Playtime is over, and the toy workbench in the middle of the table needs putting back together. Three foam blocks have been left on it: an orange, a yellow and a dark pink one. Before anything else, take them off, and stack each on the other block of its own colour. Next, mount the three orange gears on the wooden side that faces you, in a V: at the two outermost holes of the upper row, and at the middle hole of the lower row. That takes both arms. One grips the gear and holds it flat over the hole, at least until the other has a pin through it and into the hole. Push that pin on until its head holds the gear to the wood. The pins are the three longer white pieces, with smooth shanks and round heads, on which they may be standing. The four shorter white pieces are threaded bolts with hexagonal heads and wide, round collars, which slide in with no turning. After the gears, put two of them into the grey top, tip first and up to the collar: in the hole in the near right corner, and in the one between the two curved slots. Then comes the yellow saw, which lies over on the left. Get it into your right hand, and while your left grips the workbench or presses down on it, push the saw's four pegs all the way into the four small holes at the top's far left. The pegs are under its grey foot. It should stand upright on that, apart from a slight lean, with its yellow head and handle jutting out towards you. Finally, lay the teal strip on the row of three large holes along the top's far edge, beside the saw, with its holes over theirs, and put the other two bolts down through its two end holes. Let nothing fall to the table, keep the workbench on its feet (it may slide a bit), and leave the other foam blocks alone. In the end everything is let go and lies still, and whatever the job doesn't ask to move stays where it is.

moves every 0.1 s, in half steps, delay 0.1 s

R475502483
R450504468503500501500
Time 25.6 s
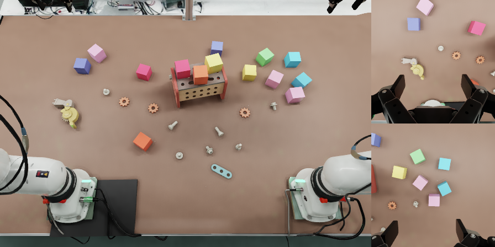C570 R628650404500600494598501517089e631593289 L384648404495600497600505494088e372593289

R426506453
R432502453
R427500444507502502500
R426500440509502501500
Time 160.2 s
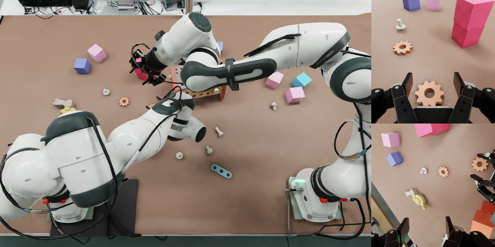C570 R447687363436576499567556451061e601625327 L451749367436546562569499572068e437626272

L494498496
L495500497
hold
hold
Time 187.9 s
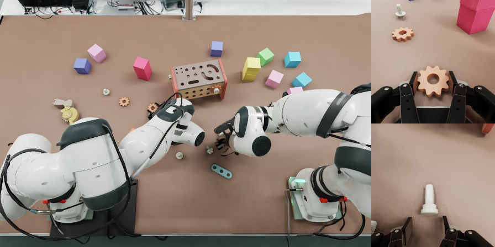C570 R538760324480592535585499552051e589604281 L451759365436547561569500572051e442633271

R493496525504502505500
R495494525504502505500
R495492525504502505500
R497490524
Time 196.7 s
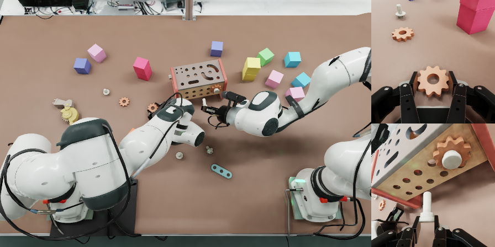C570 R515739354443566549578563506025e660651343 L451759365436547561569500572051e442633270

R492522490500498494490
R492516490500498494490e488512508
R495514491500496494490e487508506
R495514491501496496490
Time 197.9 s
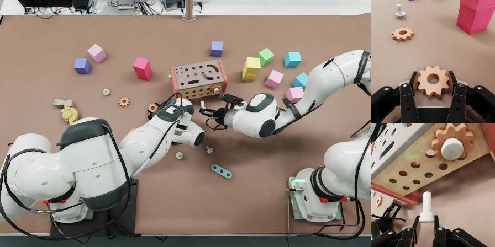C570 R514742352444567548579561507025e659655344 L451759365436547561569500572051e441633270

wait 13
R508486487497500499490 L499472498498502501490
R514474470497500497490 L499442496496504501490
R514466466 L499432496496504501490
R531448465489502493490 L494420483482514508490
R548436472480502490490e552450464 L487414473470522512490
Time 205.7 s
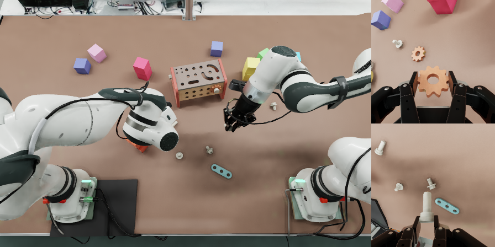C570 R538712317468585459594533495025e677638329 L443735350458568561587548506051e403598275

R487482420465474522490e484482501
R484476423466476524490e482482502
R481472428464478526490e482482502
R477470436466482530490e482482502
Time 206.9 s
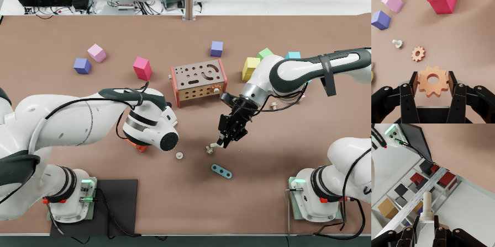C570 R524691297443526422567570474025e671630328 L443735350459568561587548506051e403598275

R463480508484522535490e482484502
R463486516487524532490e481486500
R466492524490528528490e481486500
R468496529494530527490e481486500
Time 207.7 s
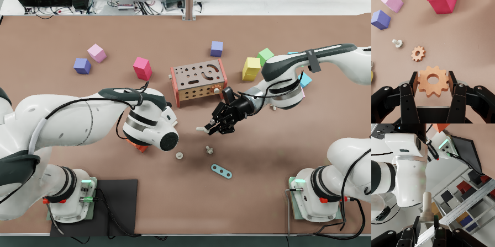C570 R513688310416500446533579448025e667626327 L443735350459568561587548506051e403598275

R483524539503536510490e481486500
R488528540506534506490e480486498
R492532540508534504490e480486498
R493534538508532499490e480486498
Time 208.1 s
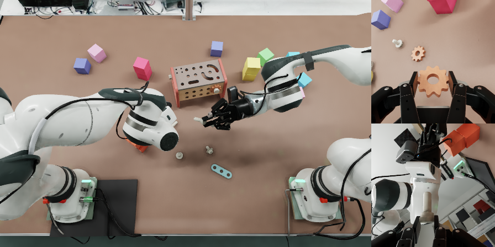C570 R510692320406499467519580443025e665623326 L443736350459568561587548506051e403598275

R497536535508532498490e480486498
R500538532509530495490e480486498
R503540528508528493490e480486498
R504540526510526491490e480486498
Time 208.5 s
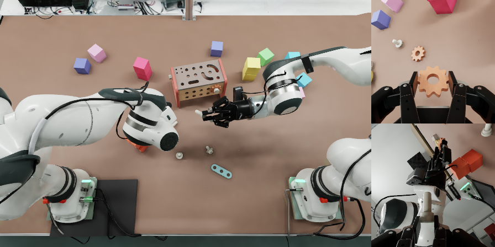C570 R511699328401504486511582444025e664622326 L443736350459568561587548506051e403598275

R506538523510524491490e480486498
R506538519509522489490e480488498
R507536517507518489490e480488498
R508536512507516489490e481488500
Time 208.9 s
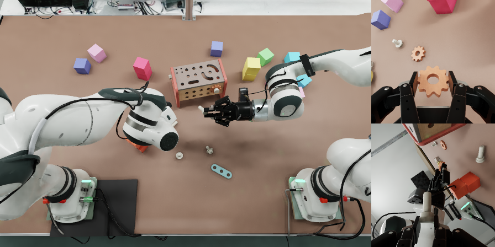C570 R513706335401513503509584446025e662620325 L443735350459568561587548506051e403598275

R508532510507516489490e481490500
R506530506505514490490e481490500
R505528503506512492490e481490500
R503524501504508492490e484492501
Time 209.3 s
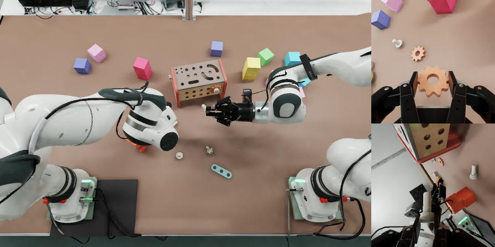C570 R515711338403519512510585448025e661619324 L443735350459568561587548506051e403598275

R502520499504508494490e484492501
R499516496503506495490e485494501
R496512495e486494502
R495508491e486496502
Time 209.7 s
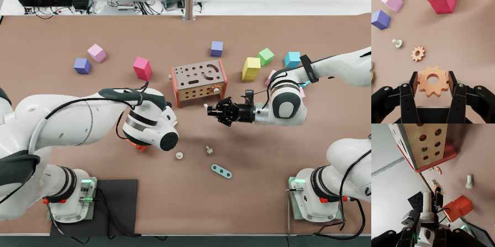C570 R517714340405524517512585448025e660618324 L443736350459568561587548506051e403598275

R492504490e489498504
R490502489
R490500489
R490500489
R490500489
R490498489
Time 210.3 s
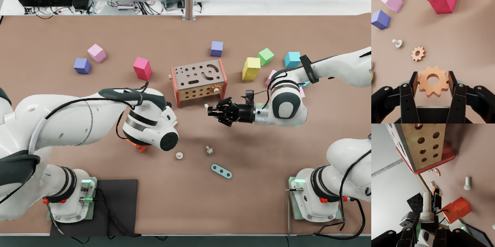C570 R517715340405525517513585448025e660618324 L443736350459568561587548506051e403598275

R491496492
R497496497
hold
hold
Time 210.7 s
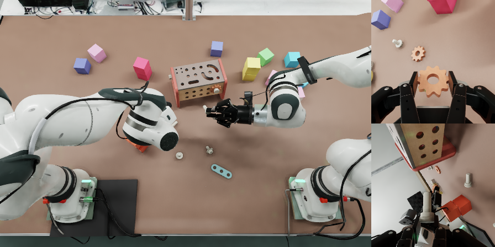C570 R516715339404523517512585449025e659618325 L443736350459568561587548506051e403598275

hold
hold
hold
L510498497491514505490
L518496496482528510490
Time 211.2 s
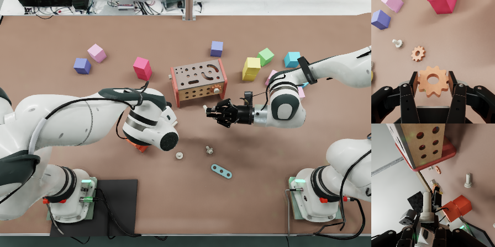C570 R516715339404523517512585449025e659618324 L444736350459568561587549505051e403598275

L528494495477540514490
L531490498475546514490
L534484500475548514490
L534480502477550512490
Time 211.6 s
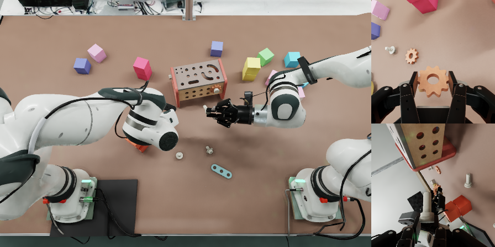C570 R516715339404523517512585449025e659618324 L448737349464572560582554484051e403598275

L532478502478552511490
L532478502478552511490
L529480499481554513490
L527480498481554513490
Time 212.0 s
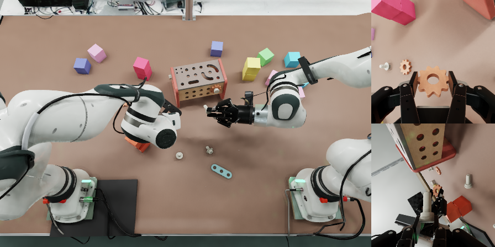C570 R517715339404523517511585449025e659618324 L455736349474577559569557456051e400597277

L527482498483554512490
L527482498485554511490
L527482498487556513490
L527480498487556513490
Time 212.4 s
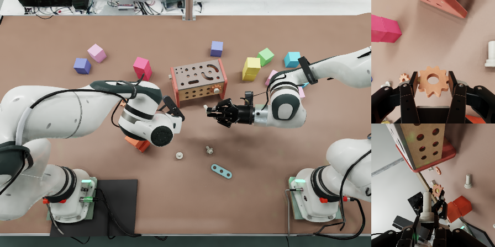C570 R517715339404523517511585449025e659618324 L460735349484580557550557435051e398596278

L526480496489556512490
L527480498489556512490
L527480498491556511490
L527480498493558511490
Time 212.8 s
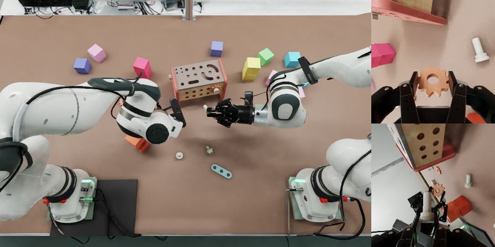C570 R516714339404523517511585449025e659618324 L465735348492583556529555422051e397596278

L527480498495558512490
L526480496497558511490
L528480495499558511490
L530480496499558511490
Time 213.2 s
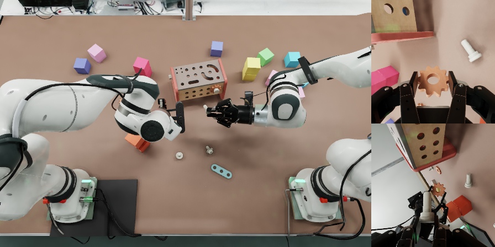C570 R516714339404523517511585449025e659618324 L471734348502584554502554416051e396596279

L537484503501556510490
L545488510503556510490
L564494521507558508490
L578504532509558510490
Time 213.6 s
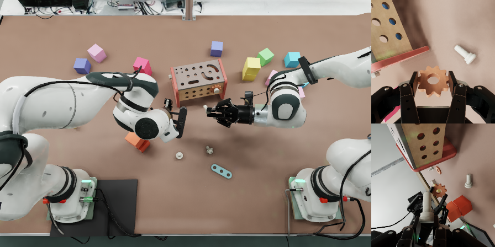C570 R517714339404523517511585449025e659618324 L477733347513585551476553418051e397596280

L591516540512558511490
L596526542513556513490e588544524
L600532543515556514490e591552529
L603534540514558512490
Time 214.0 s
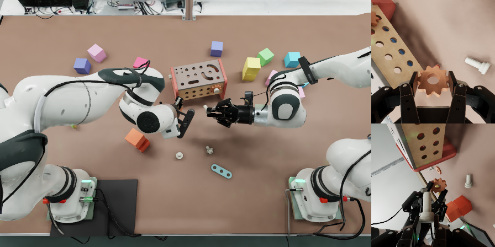C570 R517714339404523517511585449025e659618324 L490734351525584549450554433051e406600282

L605530539516558512490
L605528539518558509490
R496524508514508498490 L603528540520556508490
R493548517526518496490 L604528542520556508490
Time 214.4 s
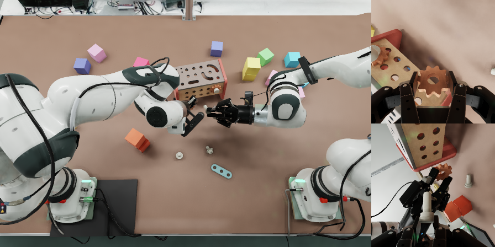C570 R516714339404523518511585449025e658618325 L504738356535581547430556455051e417608285

R494548515524516496490 L576524534513538506490
R490568516529518493490 L557524547509526503490
R488572521535520493490 L539524557508522504490e527546556
R486582530544524492490 L522516562504516501490
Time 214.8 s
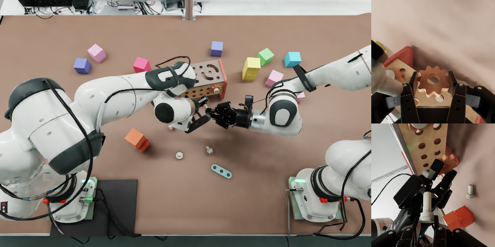C570 R516720341406520529506590457025e653618327 L513741361539580546422555470051e425615288

R485586526544524492490 L516508556501510497490
R486570515533516491490 L511502541499506496490
R486564515525514492490 L509500522
R485558519521512493490e481580559 L510500505
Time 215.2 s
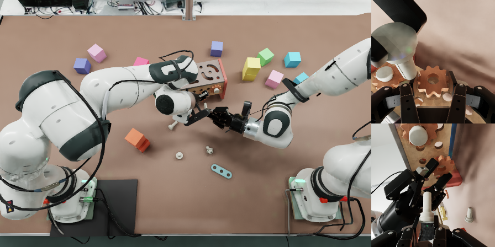C570 R515728345411514543503597475025e642622333 L514742369541579546420555475051e426619295

R488558527519514494490e492590559 L510500497
R488562523515514493490 L509502495
R488558516509510495490 L506500498
R487554511504506494490 L505500503
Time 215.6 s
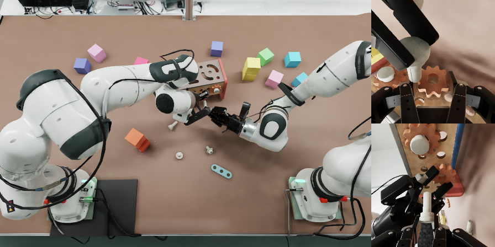C570 R515732350414510550502599485025e641629338 L515742368542579545421556476051e426619296

R485546511504502494490e503564535 L502500506
R485540511504500494490e505556528 L500500506
R487538511504500494490
R489538504503498495490
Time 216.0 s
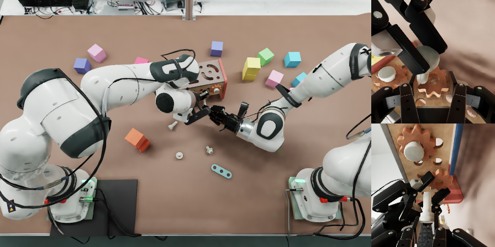C570 R514733353415509552502599486025e641633340 L515742369542579545421556475051e425619297

R492538496502496493490
R495538491502496493490
R496536487502496493490e506536517
R496536487502496493490e506536517
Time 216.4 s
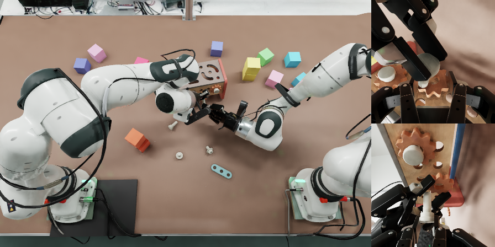C570 R513734354416509553502599486025e642635341 L515742369542579545421556475051e425619297

R496536487500496494490
R496530489
R496522493
R494512496
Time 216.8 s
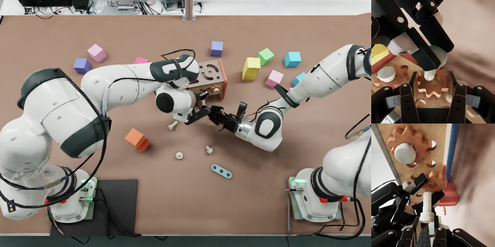C570 R513737353415511552505599486025e642638342 L515742369542579545421556475051e425619297

R495502497
R497496499
R499494498
R501492497
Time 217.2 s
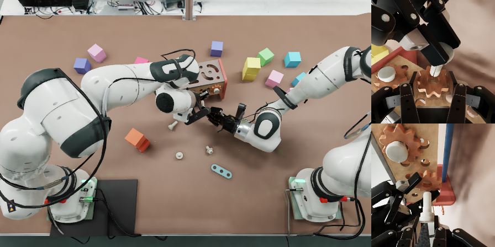C570 R513739353415511552505599486025e643641344 L515742369542579545421556475051e425619297

R501492497
R501492497
R501492497
R501494497
R501494497
R501494497
R501494497
R501496497
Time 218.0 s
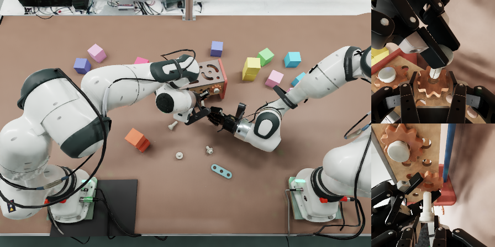C570 R512738353415511552505599487025e643640344 L515742369542579545421556475051e426619297

hold
hold
hold
hold
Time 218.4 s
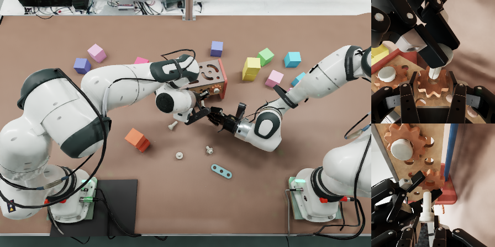C570 R513738352415511551505599488025e642639343 L515742369542579545421556475051e426619297

hold
hold
hold
R500504513498500501490 L498500501
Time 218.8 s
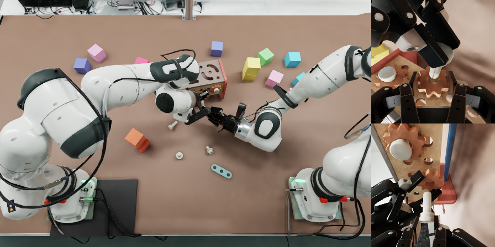C570 R513738352415511551505599487025e642639343 L515742369542579545421556476051e426619297

R500504521498498501490 L497500503
R498506526496496501490 L497500505501498502490
R499506530 L497500505e510502486
R498504526e518514505 L496500506499496503490
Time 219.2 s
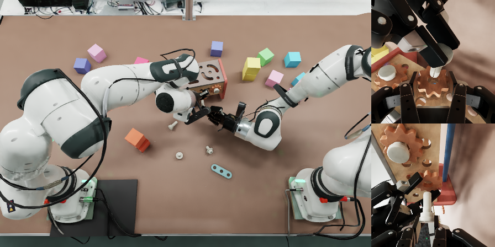C570 R512738354415512551505599485025e642639343 L515742370542579545421556475051e426619296

R499504521e521520506 L496504506
R499504517 L491506505
R501502516 L491508505
R501502516 L491508505
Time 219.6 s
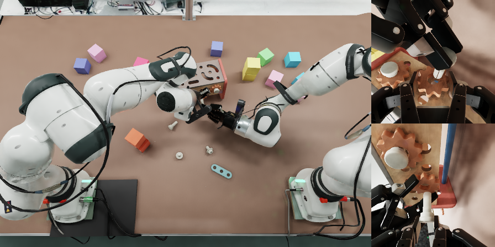C570 R512739356414513550506599485025e642638343 L515741371541579546422556473051e427620294

R501502516 L493508504
R501502515 L495508504
R502502512e530532509 L494508502
R501502510e530532509 L494508502
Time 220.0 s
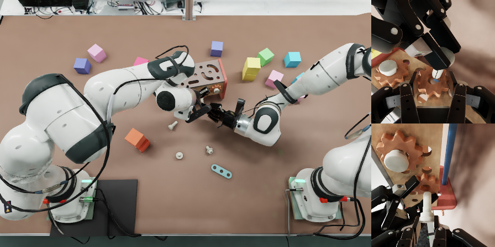C570 R512739357414513550506599485025e643638343 L515741372541579546422556473051e427620294

R501502510 L494508502
R501502508 L494508502
R497504505 L494506502
R494504500 L496504501
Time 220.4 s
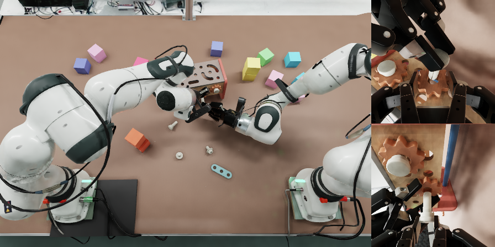C570 R513738358414512549505599485025e645640343 L514742372540579546421555473051e428620294

R493504498
R495504497
hold
hold
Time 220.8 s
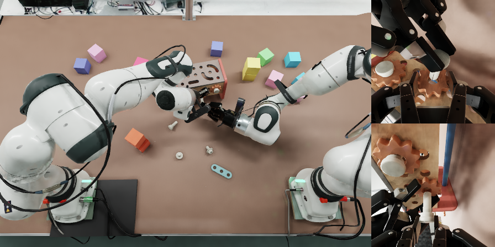C570 R512739358414511549503599483025e646643344 L514742372540580545421555474051e428620294

hold
R504498501
R504498499
hold
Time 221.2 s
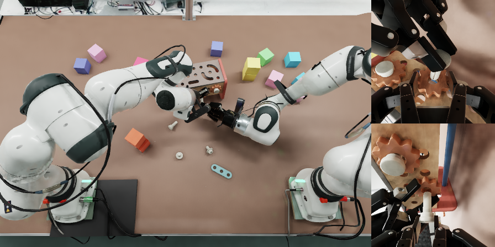C570 R512739358414511550504599484025e646644344 L514742372540580545421555474051e428620294

hold
hold
hold
hold
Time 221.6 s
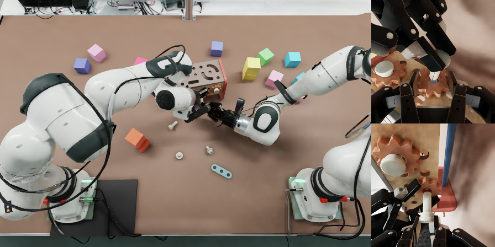C570 R512739358414511550504599484025e646643344 L514742372540580545421555473051e428620294

hold
hold
hold
hold
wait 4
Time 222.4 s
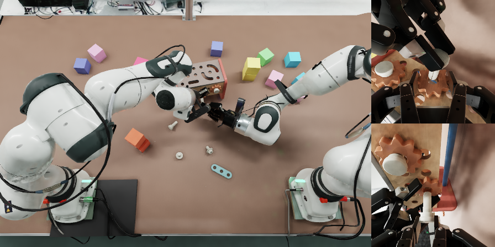C570 R512739358414512549505599485025e646643344 L514742372540580545421555473051e428620294

hold
hold
hold
hold
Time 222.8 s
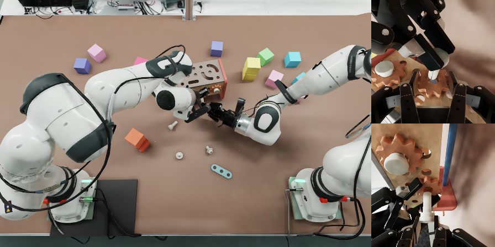C570 R512739358414512549505599485025e646642344 L514742372540580545421555473051e428620294

hold
R499500504
R500500506
R498502507
R499502509
R499502511
R498502513
R497502516
R497504518e509512503
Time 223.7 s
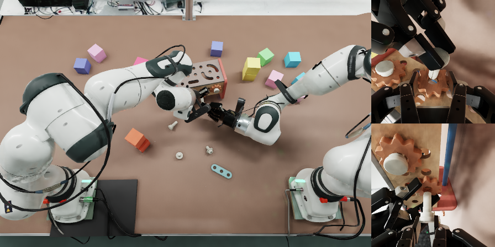C570 R512739358414511549504599485025e646642344 L514742372540579545421555473051e427620294

R497504516e509514503
R495504512
R495504510
R492504509
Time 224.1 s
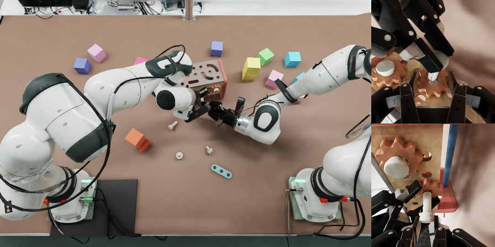C570 R512739359414511550505599485025e646642344 L514742372540579545421555473051e427620294

R492506509
R492506509
R494506508
R494506508 L499500498500498500490
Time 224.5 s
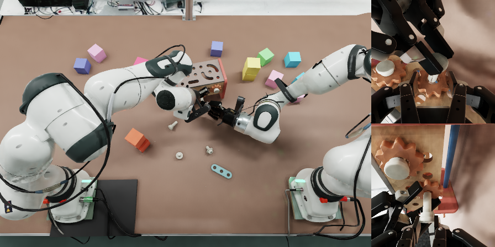C570 R512739360414512549505599485025e646642344 L514742372540579545421555473051e427620294

R494506508e517526507
R494506508e517528507
R496506508
R497506509
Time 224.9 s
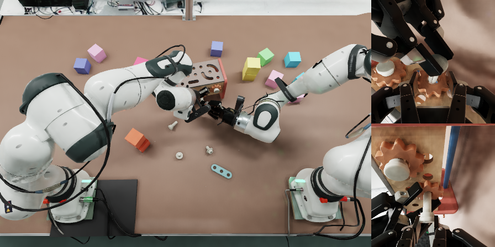C570 R512739361414512549505599485025e647642344 L514742372540579546421555473051e427620294

R498506507
R498504507
R496504506
R496504506
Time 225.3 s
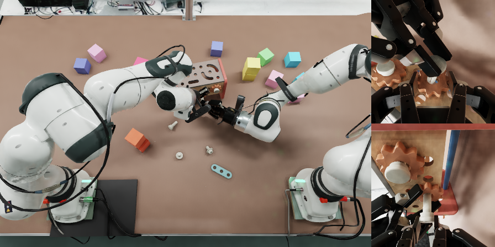C570 R512739361414512549506599485025e647642344 L514742372540579546421555473051e427620294

R496504506
R496506506
R495506504
R497506503
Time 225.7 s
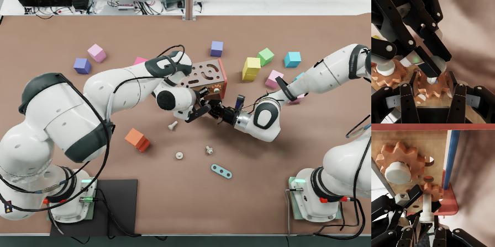C570 R512739361414512549505599485025e647643344 L514742372540579546421555473051e427620294

R498504501
hold
hold
hold
